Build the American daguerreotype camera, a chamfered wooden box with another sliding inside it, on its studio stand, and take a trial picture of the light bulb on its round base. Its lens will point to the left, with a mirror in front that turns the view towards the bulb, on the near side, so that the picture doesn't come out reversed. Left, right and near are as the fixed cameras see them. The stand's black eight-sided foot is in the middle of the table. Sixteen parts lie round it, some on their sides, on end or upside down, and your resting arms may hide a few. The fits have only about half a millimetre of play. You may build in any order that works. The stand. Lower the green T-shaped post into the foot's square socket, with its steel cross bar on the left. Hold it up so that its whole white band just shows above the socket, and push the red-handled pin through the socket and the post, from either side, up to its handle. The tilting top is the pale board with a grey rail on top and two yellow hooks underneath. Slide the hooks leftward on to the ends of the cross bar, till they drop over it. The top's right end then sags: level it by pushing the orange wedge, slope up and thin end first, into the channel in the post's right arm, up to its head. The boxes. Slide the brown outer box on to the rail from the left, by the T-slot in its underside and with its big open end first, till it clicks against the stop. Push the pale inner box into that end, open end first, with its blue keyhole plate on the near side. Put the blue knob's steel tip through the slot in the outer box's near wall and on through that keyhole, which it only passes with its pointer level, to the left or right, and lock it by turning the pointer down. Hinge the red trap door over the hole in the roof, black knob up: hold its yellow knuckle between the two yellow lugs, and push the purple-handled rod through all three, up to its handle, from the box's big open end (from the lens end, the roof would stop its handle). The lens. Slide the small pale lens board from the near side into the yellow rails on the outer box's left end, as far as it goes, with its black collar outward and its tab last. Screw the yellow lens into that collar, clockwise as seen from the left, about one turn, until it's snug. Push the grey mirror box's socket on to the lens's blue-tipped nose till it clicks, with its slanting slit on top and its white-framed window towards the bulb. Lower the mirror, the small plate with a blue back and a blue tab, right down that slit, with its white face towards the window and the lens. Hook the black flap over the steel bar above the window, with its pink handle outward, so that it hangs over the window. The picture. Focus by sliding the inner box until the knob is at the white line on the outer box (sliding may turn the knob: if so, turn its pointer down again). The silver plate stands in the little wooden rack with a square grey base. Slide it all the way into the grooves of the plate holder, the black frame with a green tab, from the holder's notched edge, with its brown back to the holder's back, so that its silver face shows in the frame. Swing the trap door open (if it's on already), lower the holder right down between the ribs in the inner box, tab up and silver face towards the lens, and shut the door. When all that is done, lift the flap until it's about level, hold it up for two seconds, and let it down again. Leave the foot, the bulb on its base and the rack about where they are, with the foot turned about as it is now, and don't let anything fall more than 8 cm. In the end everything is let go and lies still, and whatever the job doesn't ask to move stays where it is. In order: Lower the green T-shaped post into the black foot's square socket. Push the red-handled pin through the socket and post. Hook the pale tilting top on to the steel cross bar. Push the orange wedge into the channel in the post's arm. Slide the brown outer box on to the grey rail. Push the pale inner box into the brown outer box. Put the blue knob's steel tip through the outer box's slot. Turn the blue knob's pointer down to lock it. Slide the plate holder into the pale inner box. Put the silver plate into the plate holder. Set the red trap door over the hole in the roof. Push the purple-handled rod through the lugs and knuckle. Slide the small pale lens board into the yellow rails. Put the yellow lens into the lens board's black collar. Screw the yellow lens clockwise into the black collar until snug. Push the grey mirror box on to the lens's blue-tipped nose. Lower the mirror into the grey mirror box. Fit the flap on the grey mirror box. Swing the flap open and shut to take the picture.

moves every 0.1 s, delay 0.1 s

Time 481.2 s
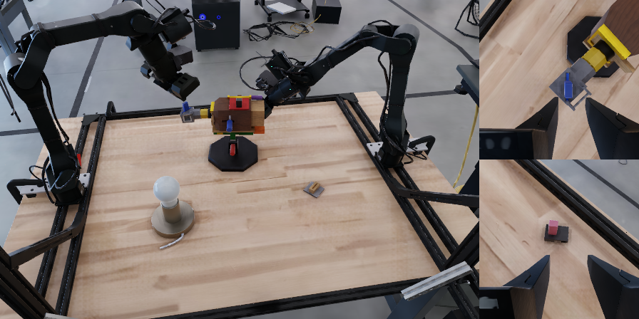C544 R514666490448573545559492581033 L456628445527594520570495428023

R494503501499503502500
R494502501499502502500
R495501501499502502500
R495501501
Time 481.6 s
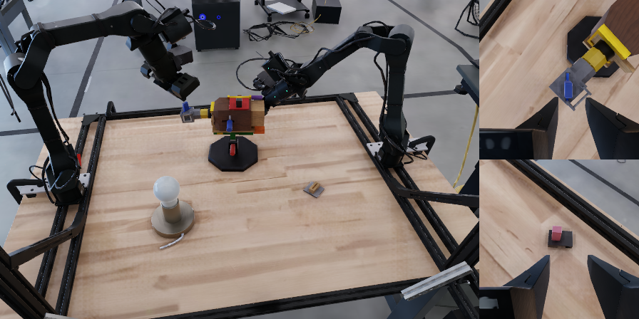C544 R511666491447572546561495579033 L456628445527594520570495428023

R496500501499502501500
R496500501
R496502500499501501500
R496501501499502502500
